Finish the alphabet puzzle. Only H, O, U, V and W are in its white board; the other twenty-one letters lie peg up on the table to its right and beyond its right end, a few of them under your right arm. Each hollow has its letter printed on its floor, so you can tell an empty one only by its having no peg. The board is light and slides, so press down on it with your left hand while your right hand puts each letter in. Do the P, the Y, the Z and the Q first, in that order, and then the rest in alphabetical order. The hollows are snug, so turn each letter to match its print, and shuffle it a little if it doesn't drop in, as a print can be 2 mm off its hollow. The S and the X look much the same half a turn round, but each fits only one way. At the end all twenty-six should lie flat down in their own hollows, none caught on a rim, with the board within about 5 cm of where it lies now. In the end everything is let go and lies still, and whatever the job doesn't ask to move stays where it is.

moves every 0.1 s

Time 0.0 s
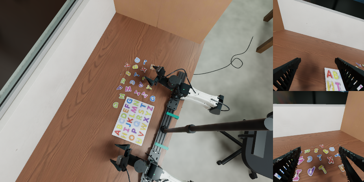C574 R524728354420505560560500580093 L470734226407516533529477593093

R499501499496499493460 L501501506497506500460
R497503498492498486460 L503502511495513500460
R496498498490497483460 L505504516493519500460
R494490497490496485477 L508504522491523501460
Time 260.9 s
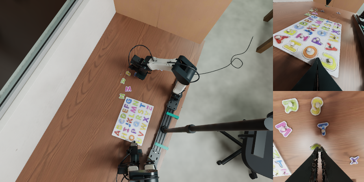C574 R511764359484598509543499590008 L501775241500548588599487507000

R497494470504471497493 L503519489486501498500
R499497470504471497493 L503519489486501498500
R500498470504472497493 L503519488486501498500
R501498470505472497493 L503519488486501498500
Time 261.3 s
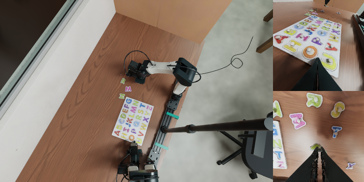C574 R507763350483598507516496599008 L501775241500548588599487507000

R501499471505472496493 L503519488486501498500
R502499471505472496493 L503519489486501498500
R502499472505472496493 L503519489486501498500
R502499472505471496493 L503519489486501498500
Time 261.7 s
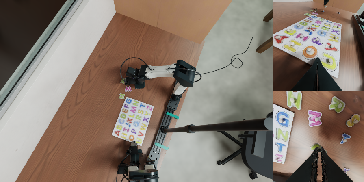C574 R505763341483598505488493599008 L501775241500548588599487507000

R502499472505471497493 L503519488486501498500
R501499473505471497493 L503519488486501498500
R500499474505472497493 L503519489486501498500
R500498474504472497493 L503519489486501498500
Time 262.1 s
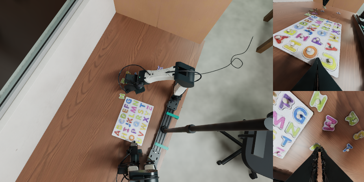C574 R503763332484599503461491592008 L501775241500548588599487507000

R499498474504472497493 L503519489486501498500
R497498474504471498493 L503519488486501498500
R495499474505471498493 L503519488486501498500
R496499474505471497493 L503519488486501498500
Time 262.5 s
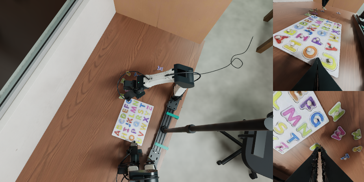C574 R502763323485599501437490577008 L501775241500548588599487507000

R496499474505471497493 L502519489486501498500
R496499475504472498493 L503519489486501498500
R496499475504471498493 L503519489486501498500
R496499475504471498493 L503519488486501498500
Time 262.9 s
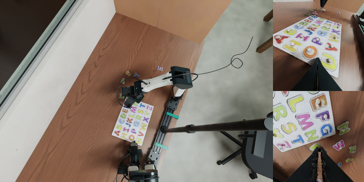C574 R500763315486599499418489556008 L501775241500548588599487507000

R496499474504471498493 L503519488486501498500
R497500474504471498493 L503519488486501498500
R497500474504471498493 L503519489486501498500
R497500474504471498493 L503519489486501498500
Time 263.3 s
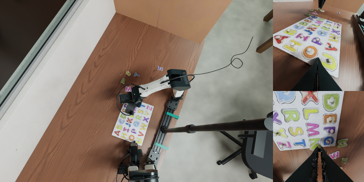C574 R497763306488599497405489531008 L501775241500548588599487507000

R497499474504471498493 L503519489486501498500
R497499475504471498493 L503519488486501498500
R497499475504470499493 L503519488486501498500
R497500475504470499493 L503519489486501498500
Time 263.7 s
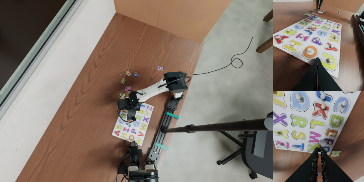C574 R495763297490599496401490503008 L501775241500548588599487507000

R498503474504470498493 L503519489486501498500
R498506475504470498493 L503519489486501498500
R500510477504472496493 L503519488486501498500
R502511481504475496493 L503519488486501498500
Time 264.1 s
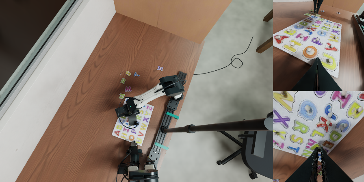C574 R493766289493600496403492476008 L501775241500548588599487507000

R503511484504479496493 L503519488486501498500
R504507490503485497493 L503519489486501498500
R504506493503487497493 L502519489486501498500
R505507496503489496493 L503519489486501498500
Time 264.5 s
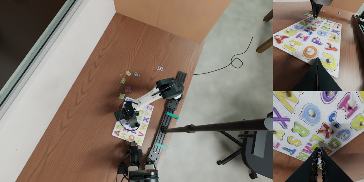C574 R493769286496600497407495463008 L501775241500548588599487507000

R506508495503489496493 L503519488486501498500
R506509495503489496493 L503519488486501498500
R506508495503489496493 L503519489486501498500
R506508495503489496493 L503519489486501498500
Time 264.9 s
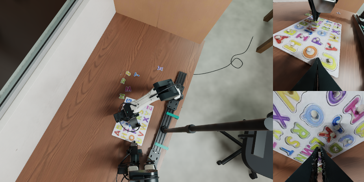C574 R494772285500600498411499455008 L501775241500548588599487507000

R506506496502490497493 L503519489486501498500
R506503497502493498493 L503519488486501498500
R505501498502495498493 L503519488486501498500
R505501498502496498493 L503519488486501498500
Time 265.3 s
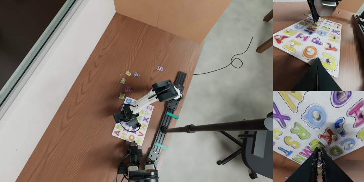C574 R494773285501600499413501452008 L501775241500548588599487507000

R505501498501496498493 L503519489486501498500
R505501498501497499493 L503519489486501498500
R504500498 L503519489486501498500
R503500500 L503519488486501498500
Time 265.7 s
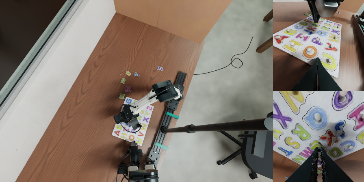C574 R495773284502600499414501449008 L501775241500548588599487507000

R502500501 L503519488486501498500
R501500502 L503519489486501498500
L503519489486501498500
L503519489486501498500
R502501500500500499493 L503519488486501498500
R502502499499499498493 L503519488486501498500
R503505499 L503519488486501498500
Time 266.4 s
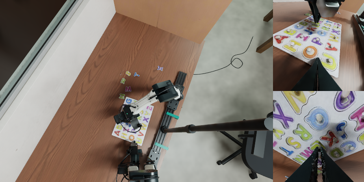C574 R495773284503600500414502449008 L501775241500548588599487507000

R502507500500499498493 L503519489486501498500
R503509500501500497493 L503519489486501498500
R504511501501500496493 L503519489486501498500
R503510501501500497493 L503519488486501498500
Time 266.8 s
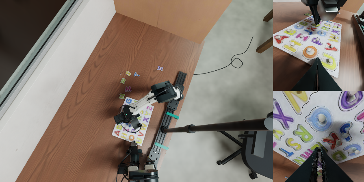C574 R496775285505600501415505448008 L501775241500548588599487507000

R501504500 L503519488486501498500
R500502500500500500493 L503519489486501498500
L503519489486501498500
R500502500 L503519489486501498500
R500502500 L503519488486501498500
R500502500 L503519488486501498500
R500502500 L503519488486501498500
R500502499 L503519489486501498500
R500502500 L503519489486501498500
L503519489486501498500
L503519488486501498500
L503519488486501498500
R501502500 L503519489486501498500
R501502500 L503519489486501498500
R501502500 L503519489486501498500
R501502500 L503519488486501498500
R501502500 L503519488486501498500
L503519488486501498500
L503519489486501498500
R501502500 L503519489486501498500
R499498497498501500493 L503519489486501498500
R497494494496501502493 L503519488486501498500
R495495493496501503493 L503519488486501498500
R493496492496501503493 L503519489486501498500
R494498492495501503493 L503519489486501498500
R494501491495501502493 L503519489486501498500
R496503493496501501493 L503519488486501498500
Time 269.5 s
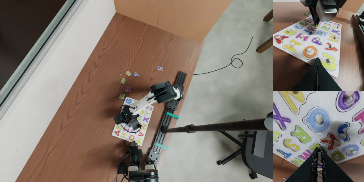C574 R495776284504600500415503448008 L501775241500548588599487507000

R499504498499501499493 L503519488486501498500
R499502498 L503519488486501498500
R501501499 L503519489486501498500
R502500501501501499493 L503519489486501498500
R502500501 L503519489486501498500
L503519488486501498500
L503519488486501498500
L503519489486501498500
L503519489486501498500
L503519489486501498500
L503519488486501498500
L503519488486501498500
R500500500500500500521 L503519488486501498500
R500499500500500500521 L502519489486501498500
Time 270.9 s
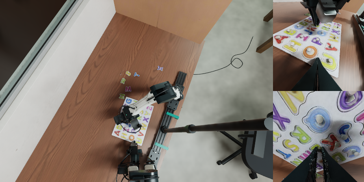C574 R496776284505600501415505448020 L501775241500548588599487507000

R494479498498503506514 L503519489486501498500
R487458496495507512500 L503519489486501498500
R486448500495515512510 L503519488486501498500
R487443504495522512510 L503519488486501498500
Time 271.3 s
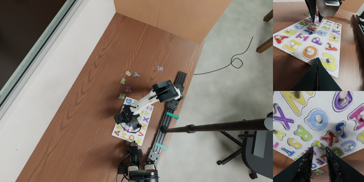C574 R496771284502600499412502453034 L501775241500548588599487507000

R485452516496527510505 L503519489486501498500
R483461526497530509500 L503519489486501498500
R482468538497531509500 L503519489486501498500
R482471542498530509500 L503519488486501498500
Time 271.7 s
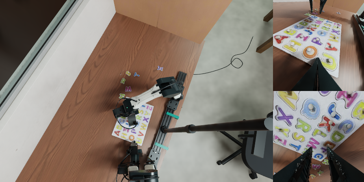C574 R493765292499600498402499479037 L501775241500548588599487507000

R486474533498522508500 L503519488486501498500
R489479534499521507500 L503519488486501498500
R491481538499522507500 L503519489486501498500
R493481533499520507500 L503519489486501498500
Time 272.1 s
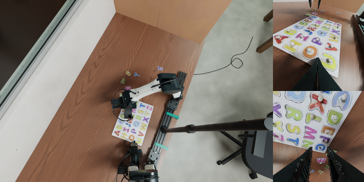C574 R490763303497600499400497500037 L501775241500548588599487507000

R493484535499521507500 L503519489486501498500
R491488537499522507500 L503519488486501498500
R492489533499519507500 L503519488486501498500
R492493535499520507500 L503519489486501498500
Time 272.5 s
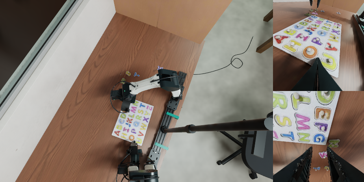C574 R489764314496600500402496520037 L501775241500548588599487507000

R492498536499521506500 L503519489486501498500
R492498534499519506500 L503519489486501498500
R493499537499521505500 L503519488486501498500
R494501539499522504500 L503519488486501498500
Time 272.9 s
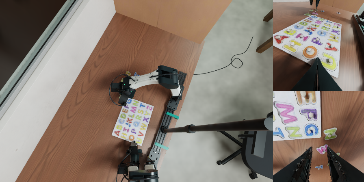C574 R487766325492600501408492538037 L501775241500548588599487507000

R495501533499520503500 L503519488486501498500
R496503531499520502500 L503519489486501498500
R494503529499520503500 L503519489486501498500
R492502529499519503500 L503519489486501498500
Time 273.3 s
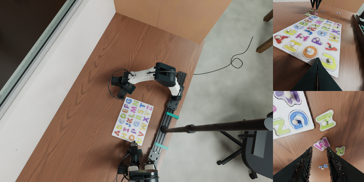C574 R488770334495600502417495555037 L501775241500548588599487507000

R493503523499519502500 L503519488486501498500
R492502516499517502500 L503519488486501498500
R492501513499516503500 L503519489486501498500
R491499512500515503500 L503519489486501498500
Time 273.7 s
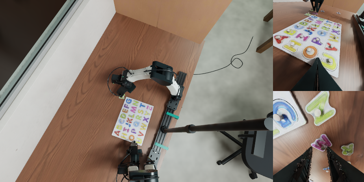C574 R489775338500600501425499567037 L501775241500548588599487507000

R490495510500512504500 L503519489486501498500
R490494508500508504500 L503519488486501498500
R491494507500506504500 L503519488486501498500
R491496507500504504500 L503519488486501498500
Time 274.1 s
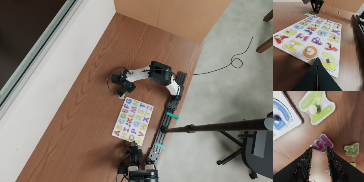C574 R490777338502600501429501571037 L501775241500548588599487507000

R492497506500504503500 L503519489486501498500
R491496506500504503500 L503519489486501498500
R491495506500503504500 L503519489486501498500
R492495506500503504500 L503519488486501498500
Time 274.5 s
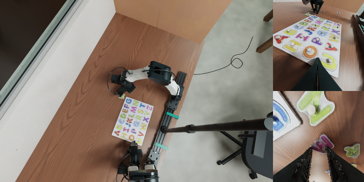C574 R489778339502600501430501571037 L501775241500548588599487507000

R493495506500503503500 L503519488486501498500
R493495506500503503500 L503519489486501498500
R493495506500503503500 L503519489486501498500
R494495505500503503500 L503519489486501498500
R495495504500502503500 L503519488486501498500
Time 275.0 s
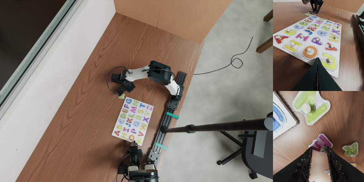C574 R489778340501600501431500573037 L501775241500548588599487507000

R496495501 L503519488486501498500
R496495500 L503519488486501498500
R496496500 L503519489486501498500
R497496499 L503519489486501498500
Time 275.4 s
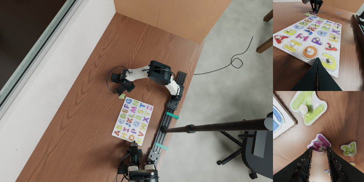C574 R488778340500600501432499573037 L501775241500548588599487507000

R498497499 L503519489486501498500
R499497499 L503519488486501498500
R499497500 L503519488486501498500
R499497500 L503519489486501498500
R499497500 L503519489486501498500
R499497500 L503519489486501498500
R499497500 L503519488486501498500
R499497500 L503519488486501498500
R499497500 L503519488486501498500
R499498500 L503519489486501498500
L503519489486501498500
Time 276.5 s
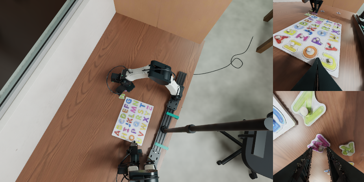C574 R488777340499600501432499573037 L501775241500548588599487507000

L503519489486501498500
L503519488486501498500
R500500500500500500463 L503519488486501498500
R501500500500500500463 L503519489486501498500
R500500500500500500487 L503519489486501498500
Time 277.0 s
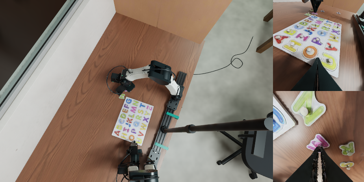C574 R488777340499600501432499573008 L501775241500548588599487507000

R500499500500500500493 L503519489486501498500
R495482500501497505493 L503519488486501498500
R489464501503494511493 L503519488486501498500
R490460497503487511493 L503519488486501498500
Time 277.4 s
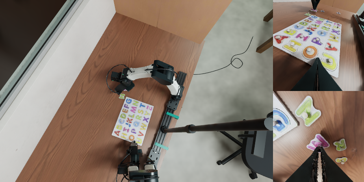C574 R485770341491600503431492572008 L501775241500548588599487507000

R495469493504480507493 L503519489486501498500
R503485482503476501493 L503519489486501498500
R509493471503473497493 L503519489486501498500
R512496465503472496493 L503519488486501498500
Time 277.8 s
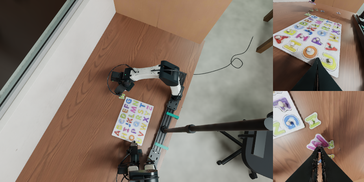C574 R483761336483599503419484556008 L501775241500548588599487507000

R516501465503472495493 L503519488486501498500
R519506466503473494493 L503519489486501498500
R520509466504473493493 L503519489486501498500
R520510466504473494493 L503519489486501498500
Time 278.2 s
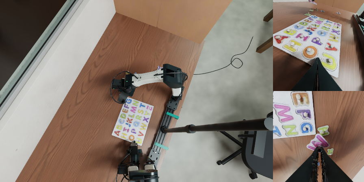C574 R485760324483599501407484532008 L501775241500548588599487507000

R520511467504473494493 L503519488486501498500
R521513469504473494493 L503519488486501498500
R519515469504473494493 L503519488486501498500
R518516469504473495493 L503519489486501498500
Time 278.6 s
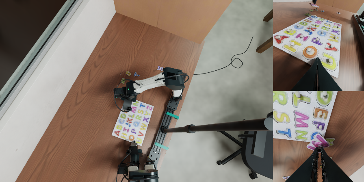C574 R488761313486599498401486507008 L501775241500548588599487507000

R517517469504473496493 L503519489486501498500
R518519473504476494493 L503519489486501498500
R519520478504479493493 L503519488486501498500
R518521483504482492493 L503519488486501498500
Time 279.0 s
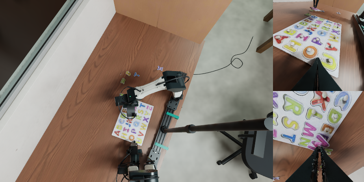C574 R491763303487599497402487484008 L501775241500548588599487507000

R517522489504486492493 L503519489486501498500
R516525494505487491493 L503519489486501498500
R517528497505489490493 L503519489486501498500
R517528498505489489493 L503519488486501498500
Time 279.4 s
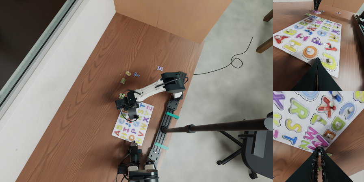C574 R492765300490599497404490474008 L501775241500548588599487507000

R517527499505490490493 L503519488486501498500
R516525499504490490493 L503519488486501498500
R516525499504490490493 L503519489486501498500
R516524499504490491493 L502519489486501498500
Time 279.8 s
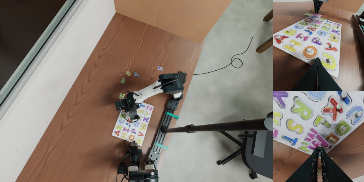C574 R493768299494600498406494468008 L501775241500548588599487507000

R515521500504492492493 L503519489486501498500
R514518501504494493493 L503519488486501498500
R514518502504495493493 L503519488486501498500
R514518502504496493493 L503519489486501498500
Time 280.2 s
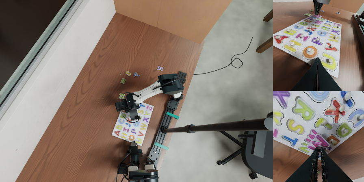C574 R494769299495600498407494465008 L501775241500548588599487507000

R513518502504496493493 L503519489486501498500
R513518502504497493493 L503519489486501498500
R512515503503497494493 L503519488486501498500
R508508503502498496493 L503519488486501498500
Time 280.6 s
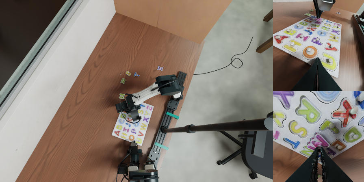C574 R496773299500600499407500462008 L501775241500548588599487507000

R503503502 L503519488486501498500
L503519489486501498500
L503519489486501498500
L503519489486501498500
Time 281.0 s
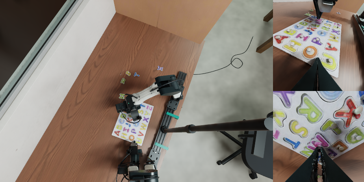C574 R497773299501600500408501461008 L501775241500548588599487507000

L503519488486501498500
L503519488486501498500
R501502501501501499493 L503519489486501498500
R501505502 L503519489486501498500
R501507502502502498493 L503519489486501498500
R502508502501501498493 L503519488486501498500
R502508501501501498493 L503519488486501498500
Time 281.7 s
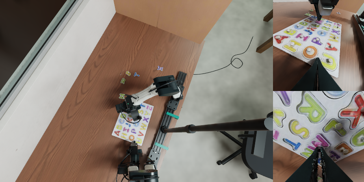C574 R498775300503600502408504461008 L501775241500548588599487507000

R500503500 L503519488486501498500
R499501500500502500493 L503519489486501498500
L503519489486501498500
L503519489486501498500
L503519488486501498500
L503519488486501498500
L503519489486501498500
L503519489486501498500
L503519489486501498500
L503519488486501498500
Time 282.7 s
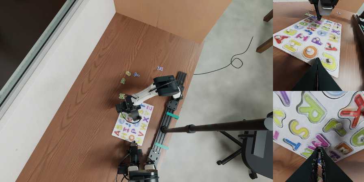C574 R498775300503600502408504462008 L501775241500548588599487507000

R495501498499501502493 L503519488486501498500
R490501497498501504493 L503519488486501498500
R492501497498501503493 L503519489486501498500
R490501496498501504493 L503519489486501498500
R487502496498501505493 L503519489486501498500
R491502497499501504493 L503519488486501498500
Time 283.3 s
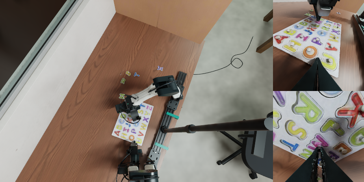C574 R497776299502600501407502463008 L501775241500547588599487507000

R497501500500500501493 L503519488486501498500
R499501500 L503519489486501498500
R501501501500500499493 L503519489486501498500
R504500501501500498493 L503519489486501498500
R503500501 L503519488486501498500
R502500501 L503519488486501498500
R502500501 L503519488486501498500
R502500500 L503519489486501498500
R502500500 L503519489486501498500
R502501500 L503519489486501498500
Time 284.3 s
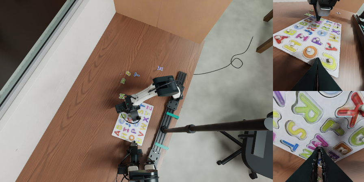C574 R497776299502600502407503463008 L501775241500547588599487507000

L503519488486501498500
L503519488486501498500
L503519489486501498500
L503519489485501498500
L503519489486501498500
R500500500500500500522 L503519488486501498500
R500499500500500500522 L503519488486501498500
R492479499498503507515 L503519488486501498500
R482458496496505515500 L503519489486501498500
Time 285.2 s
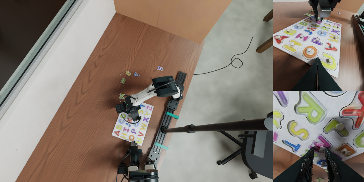C574 R498776300504600502407504464028 L501775241500547588599487507000

R480451500495512515509 L503519489486501498500
R479449503496518514509 L503519489486501498500
R473460513496523511505 L503519488485501498500
R468468521497526510500 L503519488486501498500
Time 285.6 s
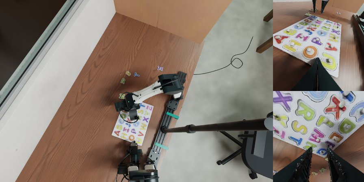C574 R494766301498600501402498478037 L501775241500547588599487507000

R464481530497526509500 L502519488486501498500
R464494532497525508500 L502519488486501499500
R473502525498519505500 L503519489486501498500
R472502526498519505500 L503519489486501498500
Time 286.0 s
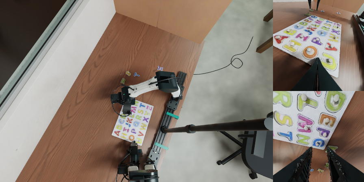C574 R488767310497600502400497501037 L501775241500547588599487507000

R465497528498520507500 L503519489486501498500
R468493524498516508500 L503519488486501498500
R472497523498517507500 L503519488486501498500
R473499521498516506500 L503519489486501498500
